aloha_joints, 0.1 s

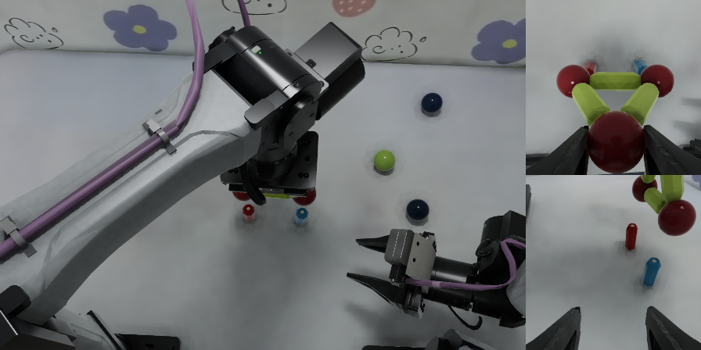R joints -22 72 18 -51 -68 -107, 145 -121 97, 26 89 -37, 96 -28 0, 43. L joints -44 99 90 -80 0 -41, 228 6 186, 2 -3 -100, -5 -100 3, 35. Camera 48 1 721, 33 3 -94, 4 -100 -2
[-0.772, 1.722, 1.574, -1.391, 0.007, -0.724, 0.39, -0.391, 1.255, 0.308, -0.892, -1.180, -1.863, 0.48]

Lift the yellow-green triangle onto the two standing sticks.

[-0.788, 1.750, 1.547, -1.356, 0.000, -0.775, 0.00, -0.391, 1.255, 0.308, -0.892, -1.180, -1.863, 0.49]
